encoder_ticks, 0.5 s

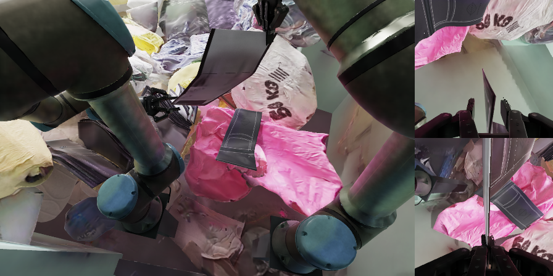R joints -50 -104 -57 -125 86 96, 480 -73 559, -16 -22 -96, 79 55 -26, 3. L joints -33 -96 -131 -127 36 -156, 385 226 326, 36 -93 -7, 83 28 48, 40. Camera -89 -19 867, 52 14 -84, 21 -98 -3
1479,861,1399,629,3025,3136,3,1671,954,561,607,2462,270,40

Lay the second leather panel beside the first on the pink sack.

1479,861,1399,629,3025,3136,0,1671,1137,537,443,2435,222,40
